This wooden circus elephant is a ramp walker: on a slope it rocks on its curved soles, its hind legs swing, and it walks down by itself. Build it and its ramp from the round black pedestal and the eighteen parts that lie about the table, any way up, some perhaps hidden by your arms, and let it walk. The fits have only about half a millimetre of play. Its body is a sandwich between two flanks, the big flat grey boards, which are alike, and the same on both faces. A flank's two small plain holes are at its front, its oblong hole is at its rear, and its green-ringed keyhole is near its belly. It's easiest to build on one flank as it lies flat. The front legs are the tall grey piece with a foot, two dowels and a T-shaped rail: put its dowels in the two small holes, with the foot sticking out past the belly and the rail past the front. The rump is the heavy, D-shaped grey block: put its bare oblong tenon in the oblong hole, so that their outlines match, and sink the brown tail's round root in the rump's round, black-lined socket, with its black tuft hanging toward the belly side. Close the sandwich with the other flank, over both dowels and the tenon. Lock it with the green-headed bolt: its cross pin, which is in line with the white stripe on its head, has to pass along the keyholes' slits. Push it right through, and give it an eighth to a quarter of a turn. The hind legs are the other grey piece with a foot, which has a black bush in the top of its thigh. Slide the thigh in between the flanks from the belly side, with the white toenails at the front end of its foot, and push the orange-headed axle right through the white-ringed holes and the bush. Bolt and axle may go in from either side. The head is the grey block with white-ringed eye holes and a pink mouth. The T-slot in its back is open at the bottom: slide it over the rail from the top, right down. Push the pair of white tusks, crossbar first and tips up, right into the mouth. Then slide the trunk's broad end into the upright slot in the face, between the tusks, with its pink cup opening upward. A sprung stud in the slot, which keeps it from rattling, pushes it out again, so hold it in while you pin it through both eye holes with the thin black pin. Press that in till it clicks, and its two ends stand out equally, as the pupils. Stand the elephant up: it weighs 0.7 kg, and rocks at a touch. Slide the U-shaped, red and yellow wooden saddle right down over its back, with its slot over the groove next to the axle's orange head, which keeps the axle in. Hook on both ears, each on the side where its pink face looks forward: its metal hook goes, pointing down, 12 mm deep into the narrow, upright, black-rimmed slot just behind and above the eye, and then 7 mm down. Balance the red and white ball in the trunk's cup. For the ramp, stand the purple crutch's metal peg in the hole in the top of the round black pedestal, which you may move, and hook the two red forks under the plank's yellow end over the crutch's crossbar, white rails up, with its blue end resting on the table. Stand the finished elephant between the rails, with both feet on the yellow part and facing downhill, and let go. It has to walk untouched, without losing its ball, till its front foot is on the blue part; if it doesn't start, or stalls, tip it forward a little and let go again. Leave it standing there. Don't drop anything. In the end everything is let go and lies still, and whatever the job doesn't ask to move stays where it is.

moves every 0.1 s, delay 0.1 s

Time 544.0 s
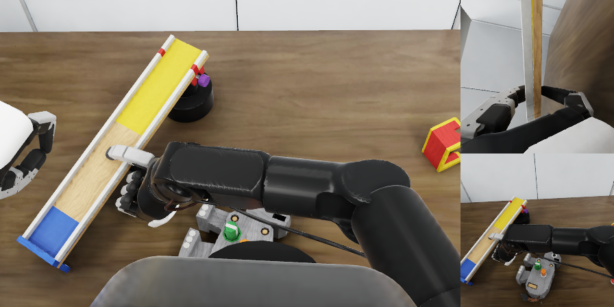C558 R440696373417502556512598514008e528652327 L433652347525587543545450574000e382670272

hold
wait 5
R500503500
R500506500
R500508499
R500507498
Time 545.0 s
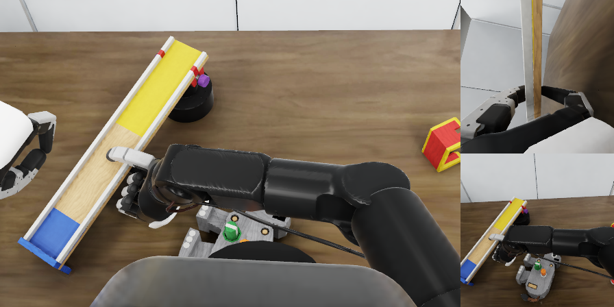C558 R440698373417502556511598514008e528653327 L433652347525587543545450574000e382670272

R499504499
R499502499
R499502498
R500502498
R500502498
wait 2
R500500499500500501538
R500500500500500501538
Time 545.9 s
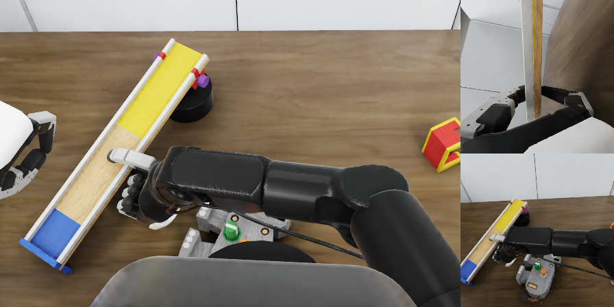C558 R440698373417501556511598514011e528654327 L433652347525587543545450574000e382670272

R500501500500500500523
R501501500500500500506
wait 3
R500496501
R500492501
R510491508496506501500
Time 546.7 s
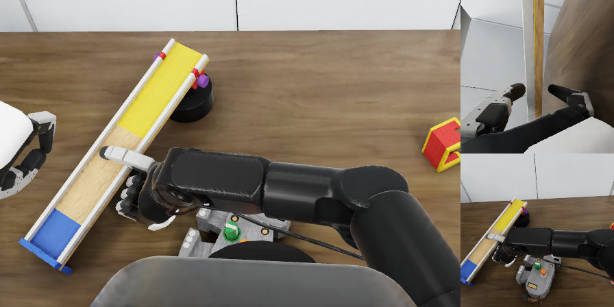C558 R439698373416500555510598515033e528654327 L433652347525587543545450574000e382670272

R520491516492511502500
R527491522491515503500
R530491523491515503500
R530491521491515504500
R530491520491514505500
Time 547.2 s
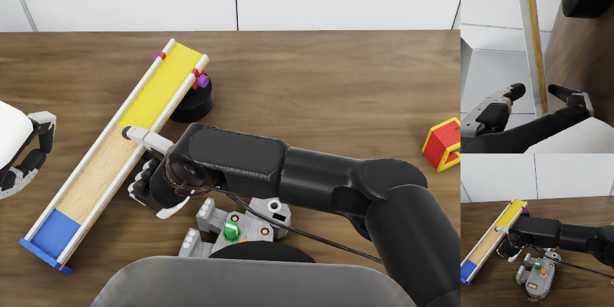C558 R451694381430506571506600498033e533653328 L433652347525587543545450574000e382670272

R520494513494509503500
R518496510495508503500e510508498
R519496509495508503500e510510497
R518496509494508504500
R514498507496506503500
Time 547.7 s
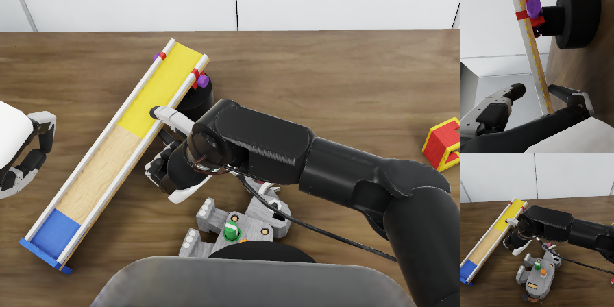C558 R460691386440509579500599489033e538654328 L433652347525587543545450574000e382670272

R512497506498505502500
R510498504497504502500
R510498504497504502500
R509498505498504502500
R509499504498503502500
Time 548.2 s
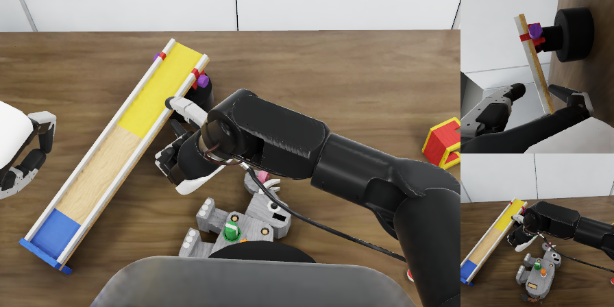C558 R465690388445509583495599486033e541655328 L433652347525587543545450574000e382670272

R508499503498503502500
R508498503498504501500
R506499502498503501500
R503499501e500505498
Re500505498
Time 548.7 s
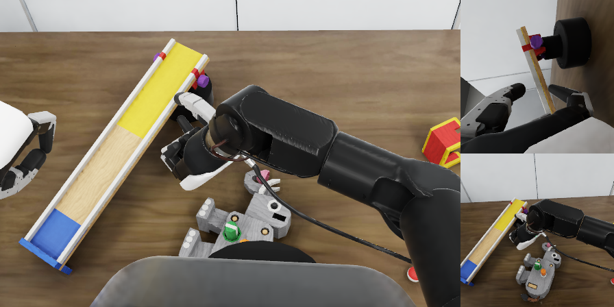C558 R467690389448510585493599484033e543655328 L433652347525587543545450574000e382670272

hold
hold
hold
hold
R503478508505500501540
R507456517511501502540
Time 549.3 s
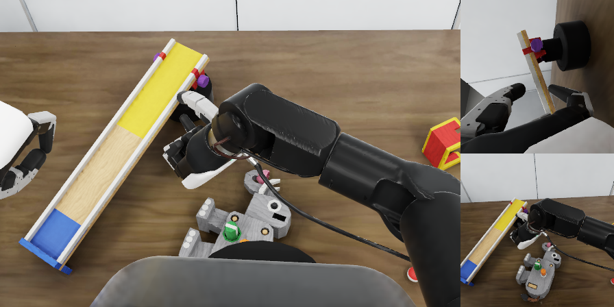C558 R468689389448509585492598484050e544655328 L433652347525587543545450574000e382670272

R510442526517502502540
R513439531519502503529
R514440529520502503518
R515440528521502503507
R515440525521501504500
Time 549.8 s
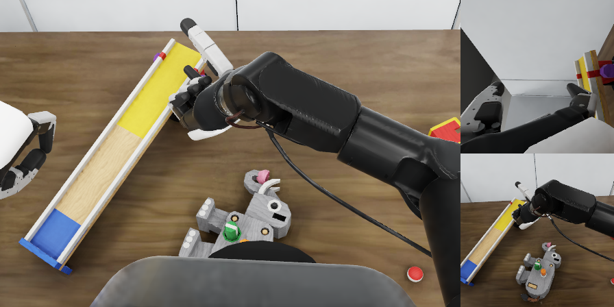C558 R473665400450486586490599511092e548648331 L433652347525587543545450574000e382670272

R514440523522500504500
R515441520522500503500
R515442517521501503500e509495501
R515443513521500503500e507499500
R514445509520500504500
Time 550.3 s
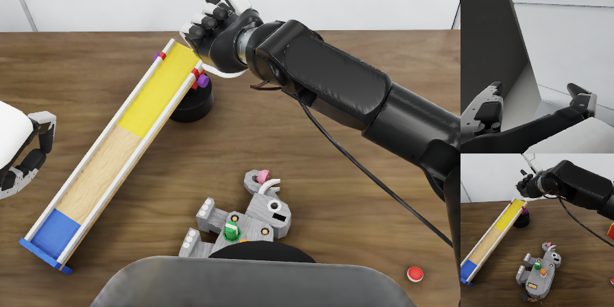C558 R480634410452451572486586549092e555643332 L433652347525587543545450574000e382670272

R514449506520500503500
R514448504521499502500
R513447499522498502500e507501499
R514447497522499501500e505503499
R513452493520498503500
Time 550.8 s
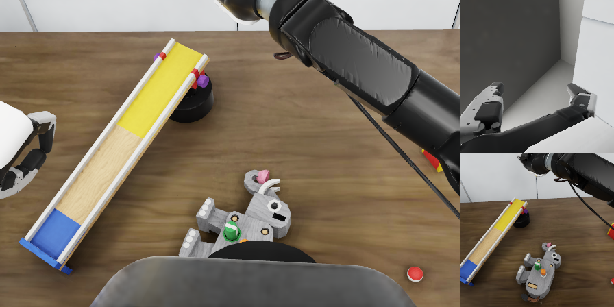C558 R487609411452427549484563576092e559641332 L433652347525587543545450574000e382670272

R512456491520498502500
R512458488521498501500
R512458485521498500500
R510460481521498499500e507499499
R508461478521498499500e505500499
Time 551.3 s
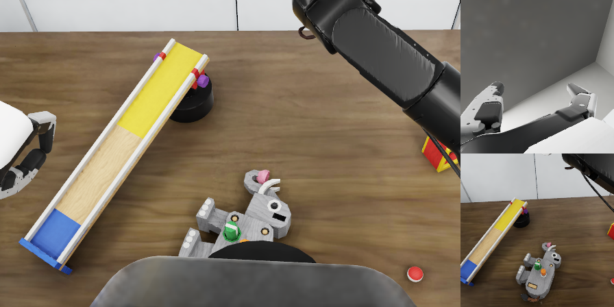C558 R491592405450416523481536591092e562640331 L433652347525587543545450574000e382670272

R508465476521497500500
R507471475520497499500
R506475473520497498500
R505477471521497497500
R503480468521497497500
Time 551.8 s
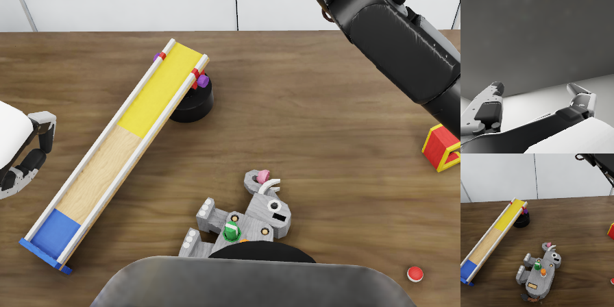C558 R493578392447416490477503597092e566639331 L433652347525587543545450574000e382670272

R503483467521498496500
R501490479513498498500
R500494481511498498500e501504499
R499496479512498497500e501505499
R501495479511498497500
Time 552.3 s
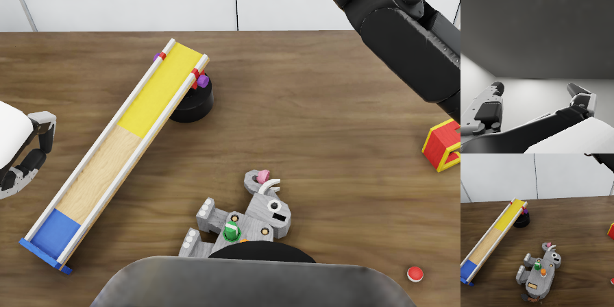C558 R493572378442427464472477593092e569638330 L433652347525587543545450574000e382670272

R501497487507499498500
R500499489506499498500
R499500489507499498500
R500500488507499498500
R500500490506500499500e499505499
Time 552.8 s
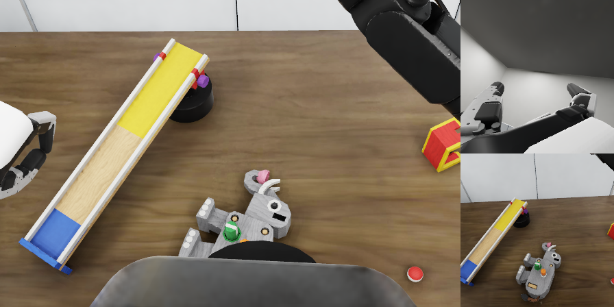C558 R493571372440433455469468590092e570639330 L433652347525587543545450574000e382670272

R500500491505500499500e498506499
R501500492504499499500
R499500491504498499500
R499500491504499499500
R500500495503500499500
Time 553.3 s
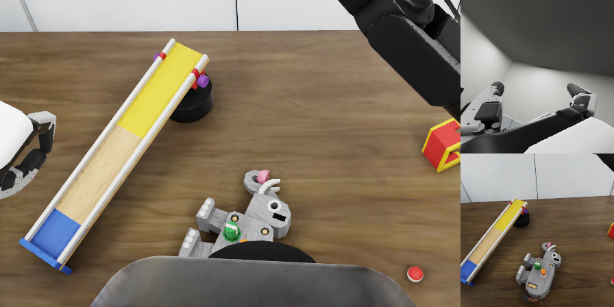C558 R492572369439438451468462587093e570640329 L433652347525587543545450574000e382670272

R500500497
hold
hold
R499504485509499497500
R497508471516498494500
R495512466519497492500
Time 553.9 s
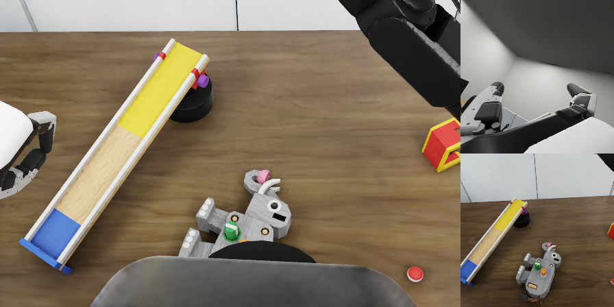C558 R491573363437447443465454582093e571640329 L433652347525587543545450574000e382670272

R494516467518497491500
R496512480511498495500e501508498
R496514480511499495500e499511498
R495519476513498493500
R497514481510498494500
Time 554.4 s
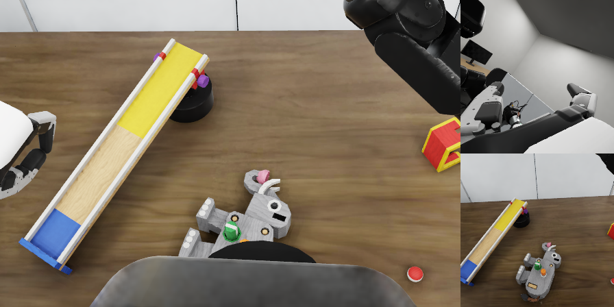C558 R488580352433469432457442569093e573641328 L433652347525587543545450574000e382670272

R496516482510499494500
R494523479514499492500e502508497
R495521481511498493500e500510497
R496521484509499494500
R495526483512500492500
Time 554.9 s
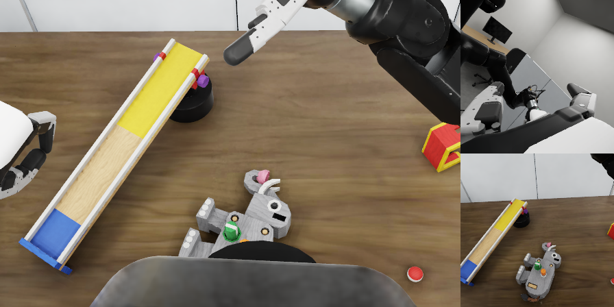C558 R485591343431493428448435556093e575644327 L433652347525587543545450574000e382670272

R496523484510499492500
R496526486509499492500e501509497
R495531485512500490500e500511496
R496527487509499492500
R497526488509499492500
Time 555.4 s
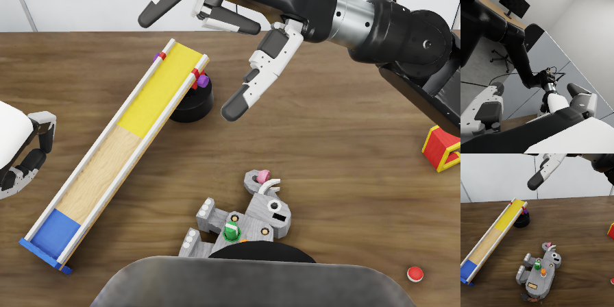C558 R483603337432516428438435544093e576646325 L433652347525587543545450574000e382670272

R496532489510500491500
R496531489509500491500
R497533491509501490500
R497536492510501489500e501510496
R498534492509500490500e499512496
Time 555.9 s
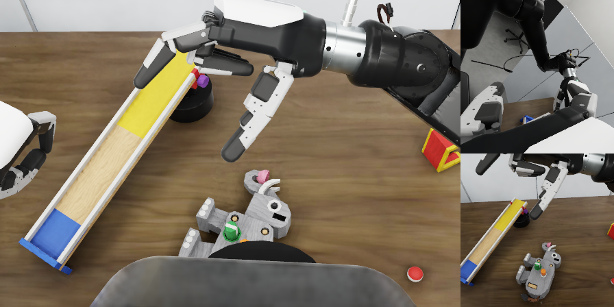C558 R481620333436541435427440534093e578647324 L433652347525587543545450574000e382670272

R498533494507501491500
R499534496508502490500
R499534496508501490500
R500537497508502489500
R501538498508503488500
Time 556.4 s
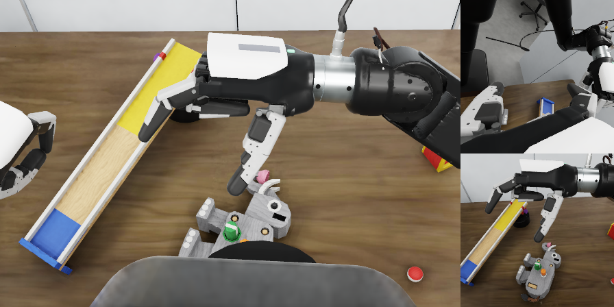C558 R480635332442560444419448528093e580650322 L433652347525587543545450574000e382670272

R502537498507502488500
R503537500507502489500e502508496
R504538501507503488500e502509495
R504537501505504489500
R505536501506504489500
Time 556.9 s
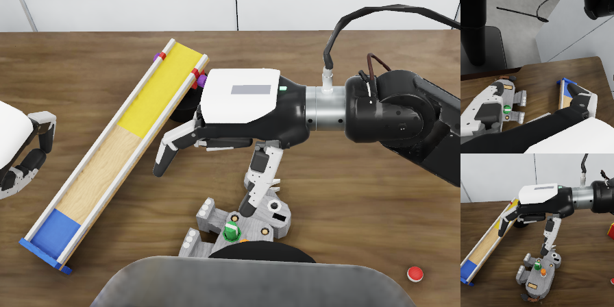C558 R481651333452575455412460528093e581652320 L433652347525587543545450574000e382670272

R506538502506504488500
R507538502505504488500
R508538502505504489500
R509539503505504489500
R510540503505505488500
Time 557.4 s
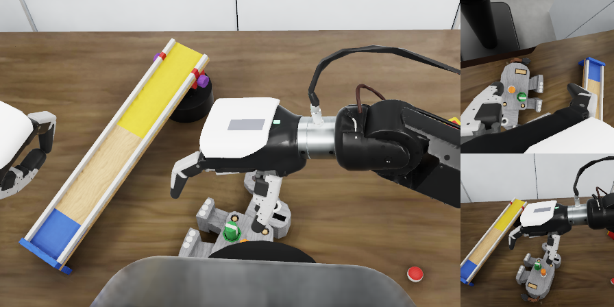C558 R485670336465589469409475532093e583654319 L433652347525587543545450574000e382670272

R507527501502503492500
R506526500501502493500
R508531503503504492500
R509535503503504491500
R507529499501503493500
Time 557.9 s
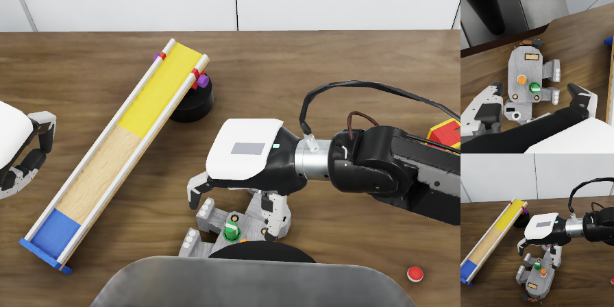C558 R489685339476594477408486537093e584657317 L433652347525587543545450574000e382670272

R504523498500502496500e498514493
R502520498500501497500e498515492
R501518496
R500514498500501499500
R501512499
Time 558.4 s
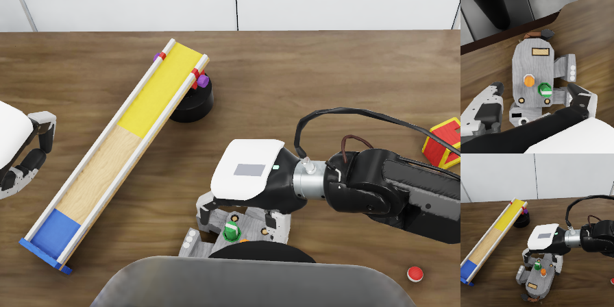C558 R490693338481596478409490539093e583661315 L433652347525587543545450574000e382670272

R500511498
R500510499500500499500
R500510499
R500509498500500499500
R500507498
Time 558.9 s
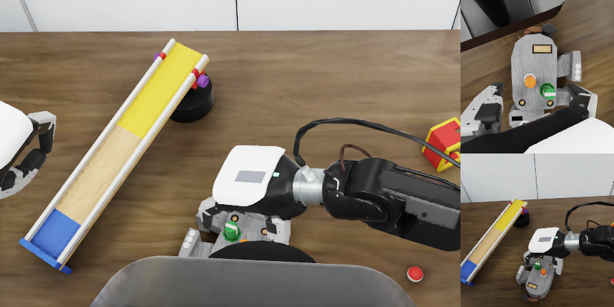C558 R490697338482596479409491540093e583664313 L433652347525587543545450574000e382670272

R500504499e497507497
R500502500e497506497
R499502499
hold
hold
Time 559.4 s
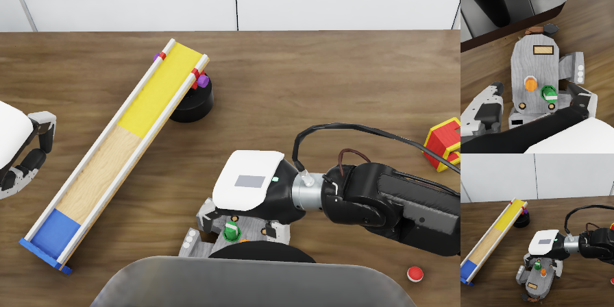C558 R490699338482596479409492540093e582666312 L433652347525587543545450574000e382670272

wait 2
R499505499
R499509498
R498510497
R498509497
R498507497500499499500
R499507497
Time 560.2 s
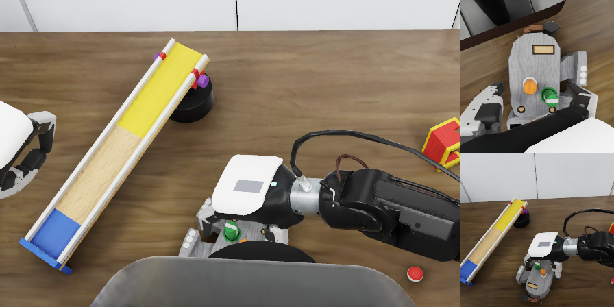C558 R490702337482596479409492541093e582668311 L433652347525587543545450574000e382670272

R498508497
R498509497e498509494
R499506497e498508495
R499503497499500501485
R500500500500500501485
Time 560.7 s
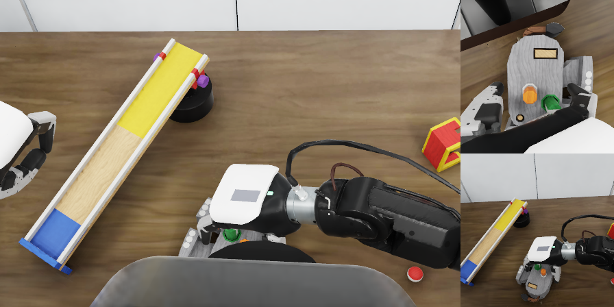C558 R489705336483596479408492540093e581670310 L433652347525587543545450574000e382670272

R500500500500500500494
hold
hold
hold
R500500500500500500491
R500500500500500500491
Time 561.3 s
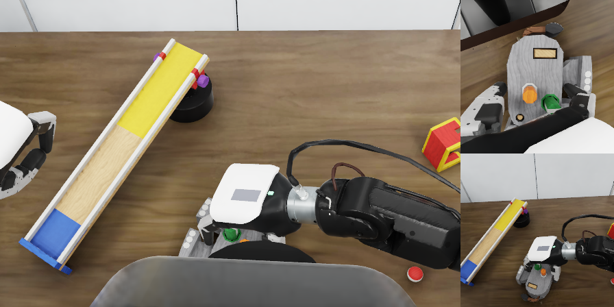C558 R489705336483596479408492539080e581670310 L433652347525587543545450574000e382670272

hold
hold
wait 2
R500500500500500500486
R500500500500500500486
R500500500500500500490
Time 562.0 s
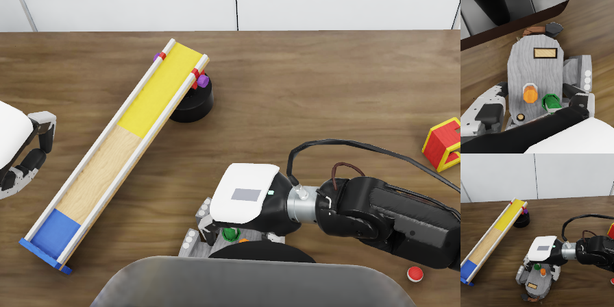C558 R489704336483596479408492539075e581670310 L433652347525587543545450574000e382670272

R500500500500500500490
R500500500500500500490
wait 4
R500485500
R500470501
R502457509495501498490
R501445521491501498490
R501447534490503497490
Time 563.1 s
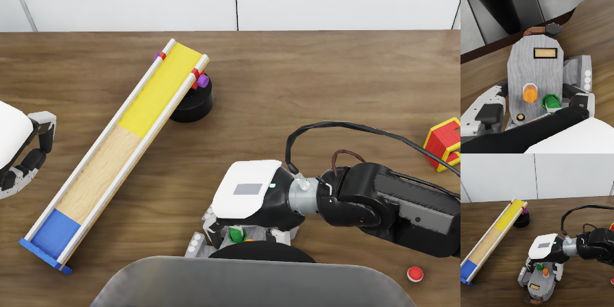C558 R492697335489593466408504540075e580664315 L433652347525587543545450574000e382670272

R502456540489505496490e484465526
R503466536487507495490e482469522
R502470531485507495490
R502472530486508495490
R502473530486509495490
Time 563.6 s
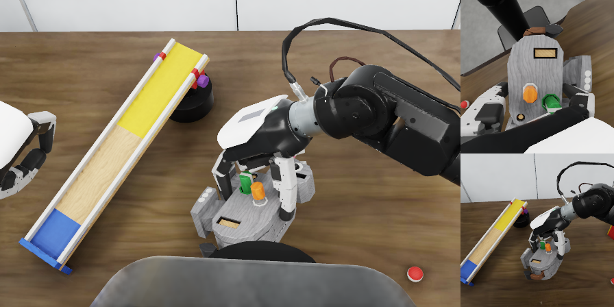C558 R496685348494582443415526546075e574649325 L433652347525587543545450574000e382670272

R502475527486511496490e486463516
R501477525486512496490e487462514
R504480525488513494490
R505482524488514494490
R502483518487515497490
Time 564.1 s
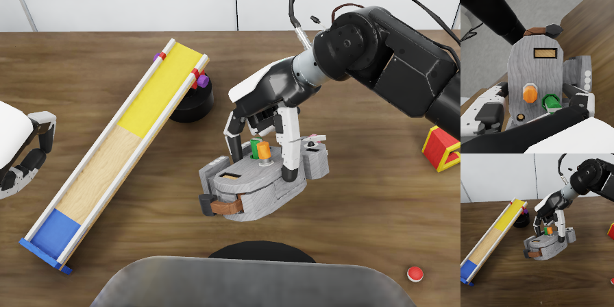C558 R500678358488566426429546553075e567637330 L433652347525587543545450574000e382670272

R501484515487515498490e491476506
R500485512488515498490e494475505
R503487514491516495490
R503488514491518496490
R501487510490517498490
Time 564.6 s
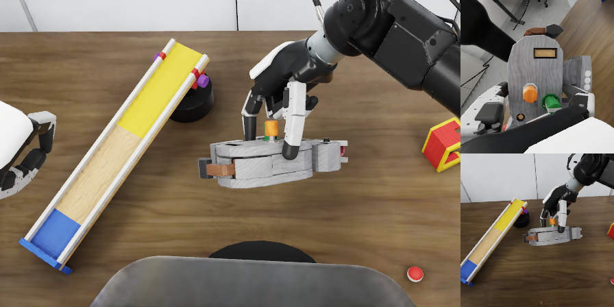C558 R501676363472552419446561558075e565630332 L433652347525587543545450574000e382670272

R501488507490517499490e503465501
R500488505491517500490e502448501
R508492509494518494490
R513495511495518492490
R511495509494517494490
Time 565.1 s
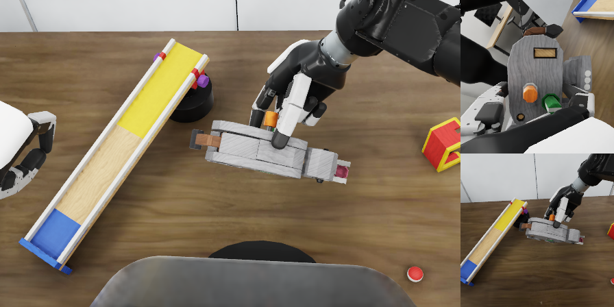C558 R501674365444536425468574559075e564615332 L433652347525587543545450574000e382670272

R506494505494517496490
R503493503494517497490
R504493502494516497490
R503494501493517498490
R502494501493517498490
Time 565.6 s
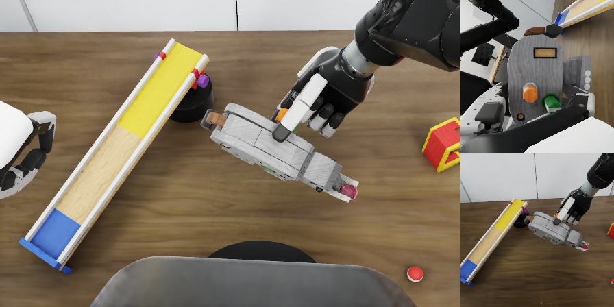C558 R503674366424528441489583554075e561602331 L433652347525587543545450574000e382670272

R501494500494517499490
R500494500494517499490
R500493500494518501490
R500494500494517501490
R499494499493518502490
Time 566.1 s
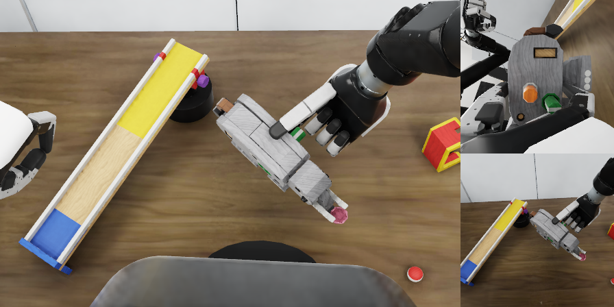C558 R504675365411524462505589545075e558595330 L433652347525587543545450574000e382670272

R499494500494518502490
R498494499494518502490
R498493500495518503490
R497493499495518504490
R497493500495519505490e522499495
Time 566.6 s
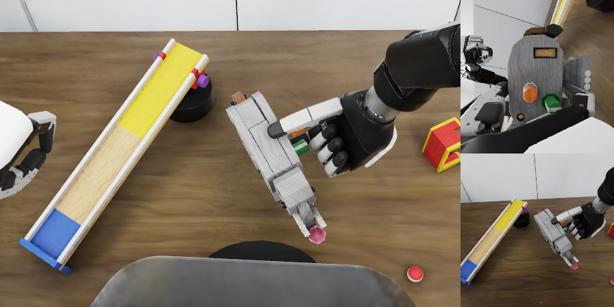C558 R505677364402519493516595527075e561592328 L433652347525587543545450574000e382670272

R497493500495519505490e527502495
R496493500496519507490
R494493499496519507490
R494494498496519507490
R494495499496519507490
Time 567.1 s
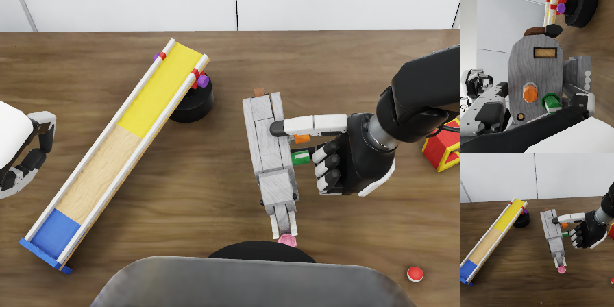C558 R506678364404517521521597514075e570595326 L433652347525587543545450574000e382670272

R494493500495521510490
R494493500495524511490
R495494500495526512490
R497496499495527512490
R497498496495525511490e512555491
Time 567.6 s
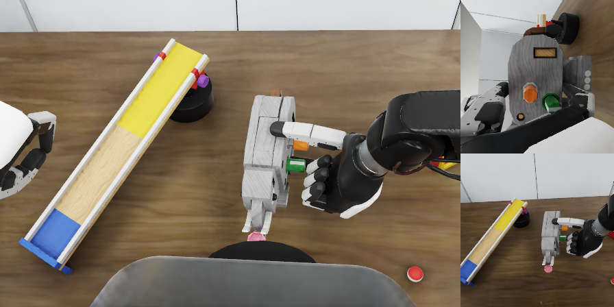C558 R506681364415514550517598503075e588620323 L433652347525587543545450574000e382670272

R494501495496521510490e502546494
R492502497498519509490
R491503499500511507490
R492504498499506508490
R494503500501502505490
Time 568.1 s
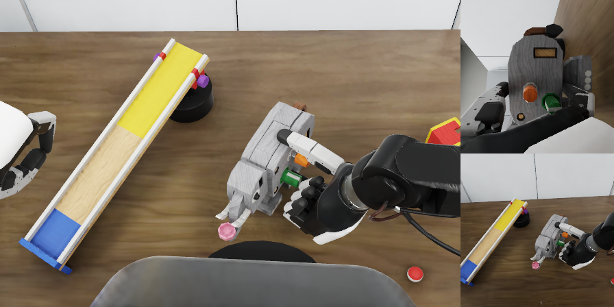C558 R506686362433512573508599492075e590644318 L433652347525587543545450574000e382670272

R495498504503501504490
R496496506503501503490
R495495506503501503490
R495495506504501503490
R495495506504501503490
